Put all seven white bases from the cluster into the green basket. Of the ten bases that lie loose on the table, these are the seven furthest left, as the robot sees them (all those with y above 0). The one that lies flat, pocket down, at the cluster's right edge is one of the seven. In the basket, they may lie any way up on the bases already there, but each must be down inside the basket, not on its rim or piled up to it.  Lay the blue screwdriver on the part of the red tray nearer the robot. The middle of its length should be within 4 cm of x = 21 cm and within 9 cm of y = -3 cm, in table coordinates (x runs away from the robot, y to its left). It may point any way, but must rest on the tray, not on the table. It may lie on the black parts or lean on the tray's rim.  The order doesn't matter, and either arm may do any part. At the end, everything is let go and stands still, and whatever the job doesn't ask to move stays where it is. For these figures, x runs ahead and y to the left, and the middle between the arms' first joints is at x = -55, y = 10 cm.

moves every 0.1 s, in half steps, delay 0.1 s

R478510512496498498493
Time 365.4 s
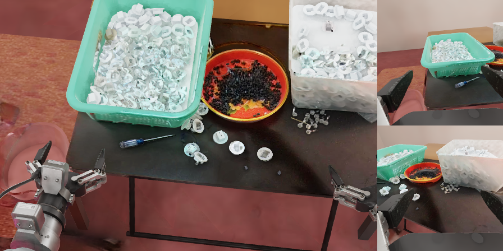C557 R577740383476531592597502525101e604748230 L446732391515526595599501484100e384748249

R455522522494496497493
R422536539489492494478e538480560
R403548548481490491481e547474587
R387554552475484488465
R383552556472482487475
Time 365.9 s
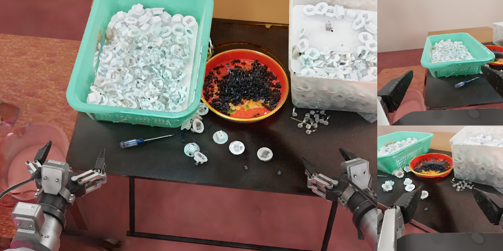C557 R559750392472544585595501531072e610742246 L446732391515526595599501484100e384748249

R386552559472484485467e574390660
R394556559472484482479
R394558556474484483484
R403554557477486483494e486406659
R421542550484490488500
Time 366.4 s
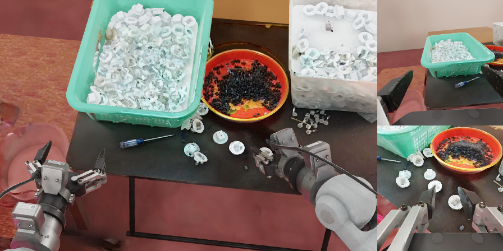C557 R530763405467566567590500544037e617724281 L446732391515526595599501484100e384748249

R437534544489492491500
R456530529492496494500e472470564
R471524521495498494500e480470546
R490510512
R497504506
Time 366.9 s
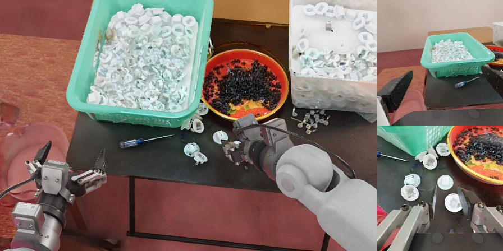C557 R519769411467572562588499548037e611715298 L446732391515526595599501484100e384748249

R503500503
hold
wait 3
R495512510
R489522521
R486528521
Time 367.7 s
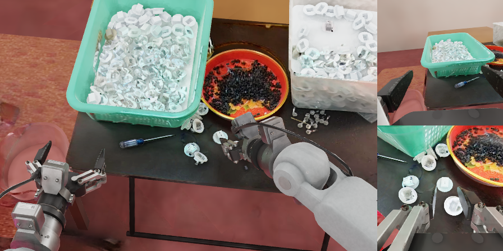C557 R519771414468572562588499547037e610715301 L446732391515526595599501484100e384748249

R489526521e489474526
R491522519e493464528
R495518518
R494516511
R494514508
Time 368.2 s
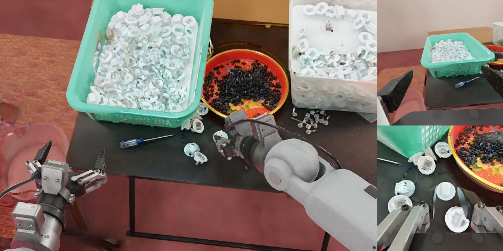C557 R516776418468572562588499547037e607711305 L446732391515526595599501484100e384748249

R496508504499500501463e500478511
R497504500499500501463e502478509
R503500500501498499475
R504500502500500500486
R501502499500500500486
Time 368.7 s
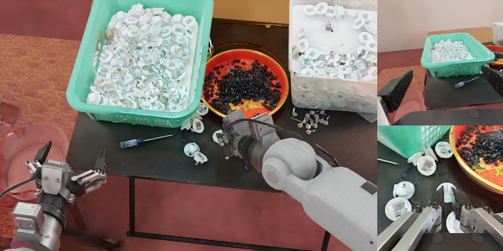C557 R516777419467572562588499547014e607709307 L446732391515526595599501484100e384748249

R501500499500500500486
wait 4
R501476499
R501452499
R500410503504500499490
R498388504506500497490e512440508
R484376518509500495490e501432521
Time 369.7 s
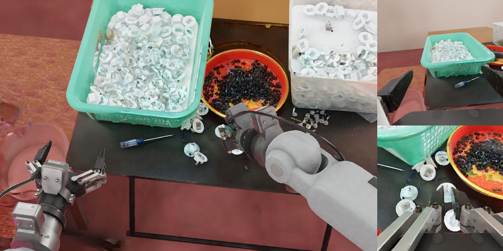C557 R516763418468572562588499547014e606705309 L446732391515526595599501484100e384748249

R477378532512500489490
R448412556513500491490
R431438579513500491490
R425476593513502491490e408464574
R429496600515504489490e398462569
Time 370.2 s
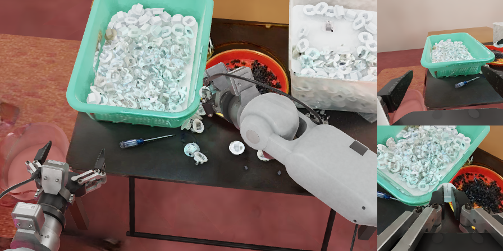C557 R503744433473566570588487546014e595695319 L446732391515526595599501484100e384748249

R435522598512504486490
R435534598510502488490
R450554587510502491490
R464570576509504492490
R482578554505504493490e419522518
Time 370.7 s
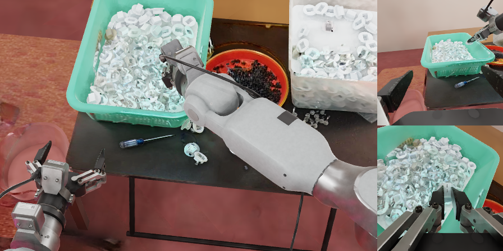C557 R487753455480560577587474543014e570694331 L446732391515526595599501484100e384748249

R488570541503504494490e432520511
R500552530
R501542521
R502522511500500500516
R503510503500500500516
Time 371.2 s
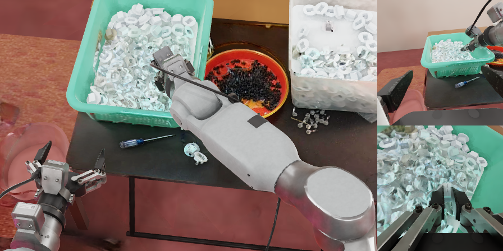C557 R485765462482560578587472541015e558698333 L446732391515526595599501484100e384748249

R500502500500500500514
R500500500500500500505
hold
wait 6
R503480486
R505458473
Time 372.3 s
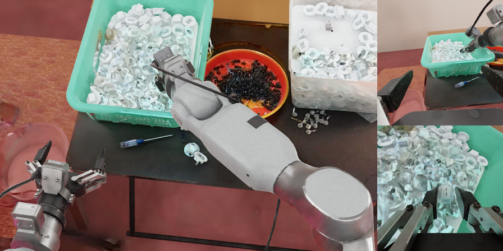C557 R485764461483560578587472541029e561697333 L446732391515526595599501484100e384748249

R509430448502496493500
R509416424503494486500
R510424399502492482500
R506436383502490479500
R511456373504488475493e568440476
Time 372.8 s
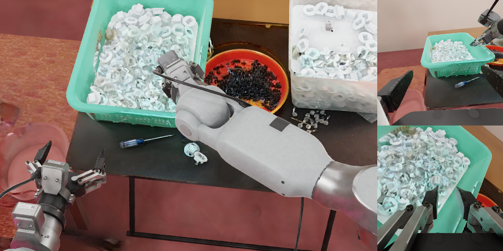C557 R492749442490561579581460542029e576688330 L446732391515526595599501484100e384748249

R513468372504488475493e559438476
R520490371504488472494
R523506368503488470500
R521534369503488470500
R518548378503488473500e516480491
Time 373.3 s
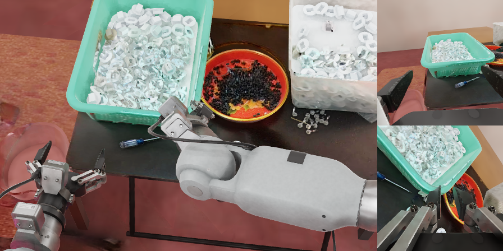C557 R500746412499558581566439545022e588680325 L446732391515526595599501484100e384748249

R517574392500490476500e501484499
R518576410501492477500
R513578437501494483500
R507578458500494489500e477506513
R505560485499496493500e470488514
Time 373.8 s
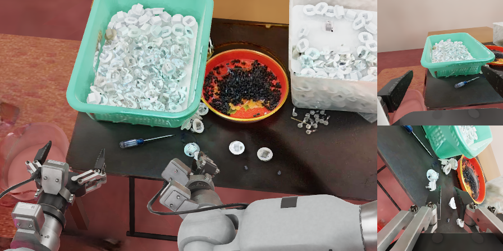C557 R504765393503557582553430547022e588681325 L446732391515526595599501484100e384748249

R504542499500498494500
R502516509
R501510501e490492504
Re491488502
hold
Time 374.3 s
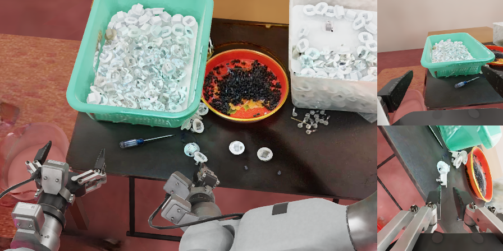C557 R505770393504557582551428547022e584680327 L446732391515526595599501484100e384748249

hold
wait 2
R501508513
R502516526
R504518529e474476510
R505520526e467468511
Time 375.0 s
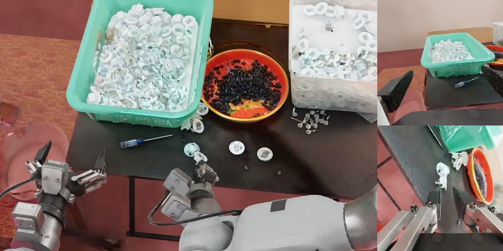C557 R504773396503558582552429548022e583679328 L446732391515526595599501484100e384748249

R505510526
R505510523
R502510517
R501510513e479482506
R501504504500500500478e480474505
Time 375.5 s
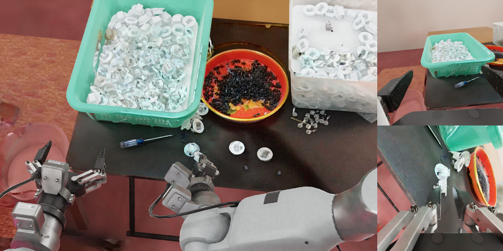C557 R505776401504558582552429548022e578675329 L446732391515526595599501484100e384748249

R501492504501500499478
R501494501499500499486
hold
hold
hold
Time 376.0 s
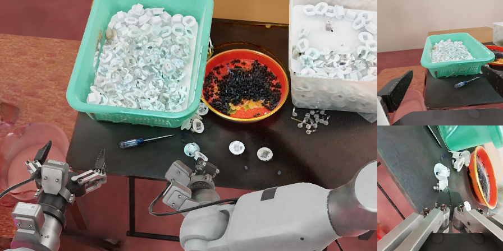C557 R505775401504558582551429548001e576671329 L446732391515526595599501484100e384748249

hold
R499476499
R499450499
R493412507501500507500
R490392512501500510500
R480378529499500514500e520418468
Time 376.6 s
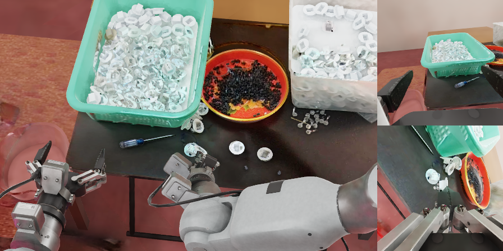C557 R504761402502559581553431549001e578664327 L446732391515526595599501484100e384748249

R470378538498498518500e511418468
R458392566499500523500
R448412583498502524500
R438448598498502524500
R430468605497500527500e452514525
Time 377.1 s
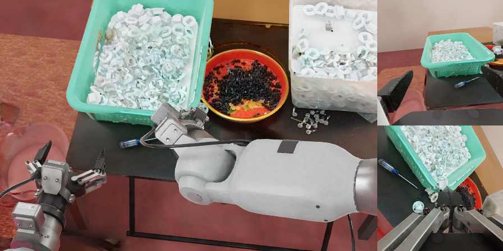C557 R491739416490561578564444552001e577655324 L446732391515526595599501484100e384748249

R432502606496502528500e443538533
R437514609496504525500
R438540603495502524500
R440548601496502522500
R454564589496504520500e442600529
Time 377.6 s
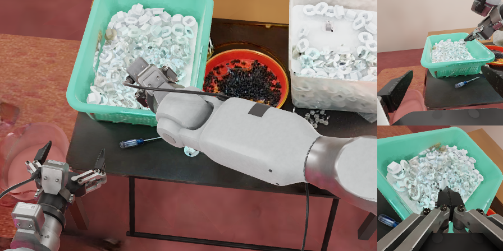C557 R472744440475561575574462556001e563666331 L446732391515526595599501484100e384748249

R463570578498502518500e447606522
R478574558497502514500
R488566546498504510500
R494548532500504506500
R501542521e480552499
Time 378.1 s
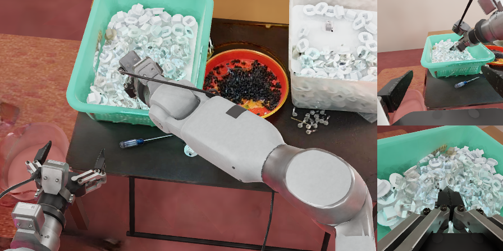C557 R464759453469560574578472556001e552684335 L446732391515526595599501484100e384748249

R504522513500502500517e494536500
R501512504499502501517
R500500503500500500513
hold
hold
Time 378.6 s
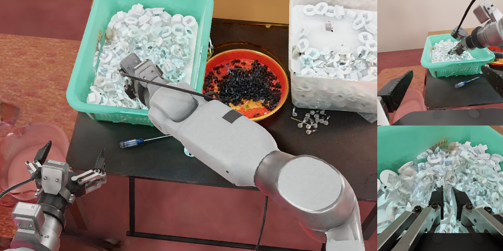C557 R464762454469560574578471555016e551688335 L446732391515526595599501484100e384748249

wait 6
R509478486
R515454472
R535426449494498503506
R543418425490494504506
R563428409487494504511e629452469
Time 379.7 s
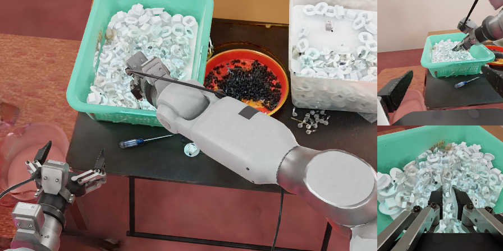C557 R472751446469563571578475557021e564681332 L446732391515526595599501484100e384748249

R570448395486492505508e628460459
R575476390481492506511
R578490390480492505508
R580518392480492505507
R578540396480492505500
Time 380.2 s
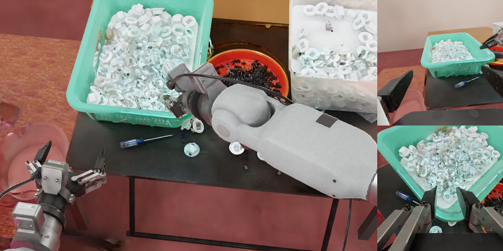C557 R492745420462571559576488564035e592673322 L446732391515526595599501484100e384748249

R569570407481492503500e567494449
R559584422484494504500e550500460
R540588449487496501500
R522584471490498501500
R502564493
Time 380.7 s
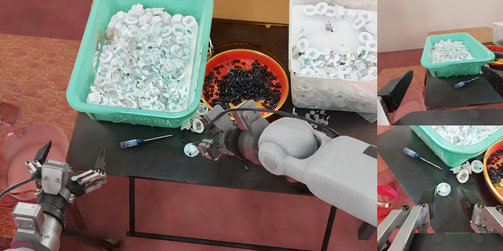C557 R504764404457577547573498569036e604674313 L446732391515526595599501484100e384748249

R495548507
R493524507
R500510503
Re494492503
Re494490503
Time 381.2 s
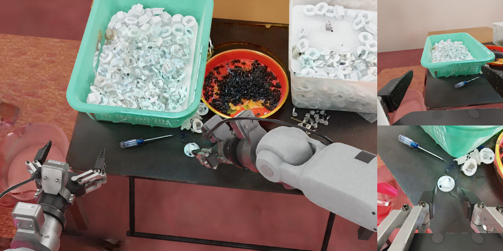C557 R503770405457577547573499568036e603677315 L446732391515526595599501484100e384748249

hold
hold
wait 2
R493510507
R487522515
R485528514
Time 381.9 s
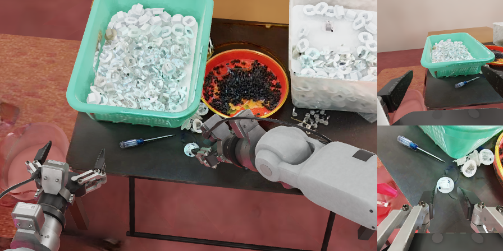C557 R502771406457577547573499569036e601677317 L446732391515526595599501484100e384748249

R491528514
R492522512
R493522510
R494516508e481498512
R495514507e484494509
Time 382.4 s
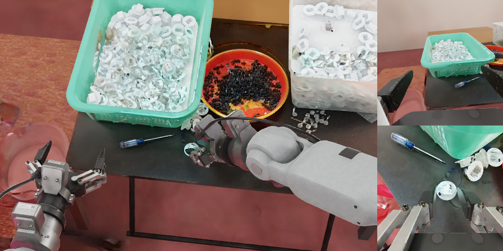C557 R499776409457577547573499569036e597679320 L446732391515526595599501484100e384748249

R500506506499500499464
R501502501499500499464
R501500501500500500474
R503502500500500500478
R501502499500500500478
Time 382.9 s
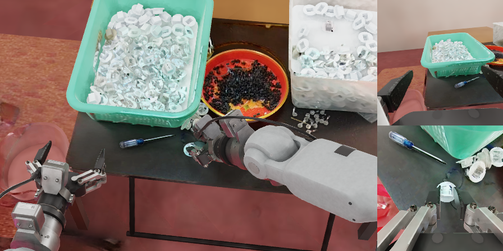C557 R499777410457577546573499569023e597677320 L446732391515526595599501484100e384748249

R501502499500500500478
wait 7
R510478491
R519456482
R522416480504502499490
R519390477506500500490
R499372499510500502490
R483372523513502502490
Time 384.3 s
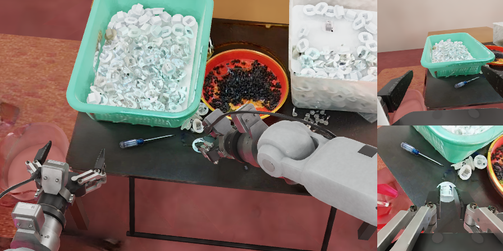C557 R504758406458576549574497568023e601671316 L446732391515526595599501484100e384748249

R456406562514502503490
R439438594515502505490
R433476610514502503490
R437494615515504502490
R438516616515504502490
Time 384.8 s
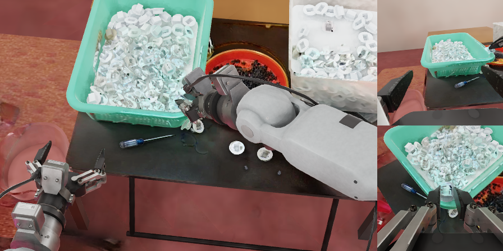C557 R490745427456568559575491566023e589669322 L446732391515526595599501484100e384748249

R439528613514504503490
R449548601511506503490
R458560590510506502490
R470568568507504502490e431580523
R481568550e444578513
